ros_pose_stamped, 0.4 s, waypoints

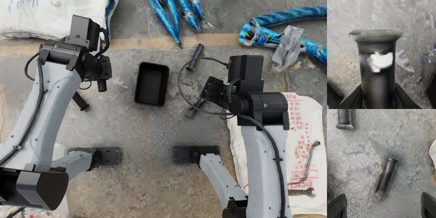R 238 -227 187, 27 -11 -96, -39 -92 -1, 73. L 312 164 125, 15 1 -99, 11 -99 1, 29. Camera 150 7 714, 6 -11 -99, 0 -99 11
right_pose: {position: {x: 0.2379, y: -0.2269, z: 0.1874}, orientation: {x: 0.969, y: -0.198, z: 0.144, w: 0.026}}
right_gripper: {position: 0.0733}
left_pose: {position: {x: 0.3123, y: 0.1638, z: 0.1253}, orientation: {x: -0.995, y: -0.056, z: -0.078, w: 0.001}}
left_gripper: {position: 0.0291}

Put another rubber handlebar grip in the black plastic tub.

right_pose: {position: {x: 0.2157, y: -0.2184, z: 0.1340}, orientation: {x: 0.946, y: -0.305, z: 0.104, w: 0.037}}
right_gripper: {position: 0.0647}
left_pose: {position: {x: 0.2993, y: 0.0698, z: 0.1308}, orientation: {x: -0.996, y: 0.013, z: -0.085, w: -0.003}}
left_gripper: {position: 0.0166}
